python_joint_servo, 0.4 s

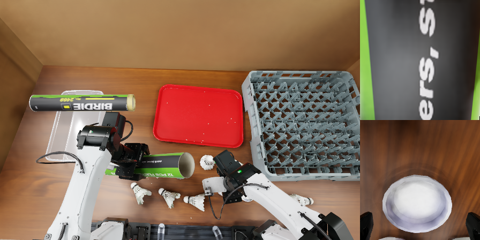R joints 33 82 40 -47 0 -68, 175 -135 40, 1 1 -100, 98 19 1, 84. L joints 0 81 72 -86 27 -81, 210 166 201, -9 -46 -88, 99 -16 -2, 67. Camera 75 54 891, 41 0 -91, 3 -100 1
right.servo_j([0.570, 1.438, 0.700, -0.812, 0.004, -1.189])
right.gripper.move(0.084)
left.servo_j([-0.006, 1.412, 1.251, -1.495, 0.480, -1.413])
left.gripper.move(0.067)

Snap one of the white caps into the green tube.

right.servo_j([0.577, 1.493, 0.668, -0.746, 0.008, -1.182])
left.gripper.move(0.026)
